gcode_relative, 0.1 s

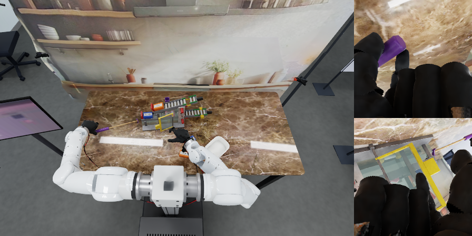R 387 19 135, 2 94 -34, -100 4 4, 47, tips -4 -111 212, 8 -175 198, -24 -127 100, -12 -128 91, 9 -120 81. L 463 569 43, 5 -18 -98, 96 28 0, 22, tips -27 121 204, -8 141 185, -28 125 101, -16 123 93, 2 118 87. Camera -164 -33 1264, 53 1 -85, 3 -100 0

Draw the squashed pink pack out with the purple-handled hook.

T1 G91 G1 X0.0 Y0.0 Z0.0 A0.0 B0.0 C0.0 S49.3
T2 G91 G1 X9.3 Y-15.7 Z-0.3 A0.3 B0.4 C-0.8 S0.0
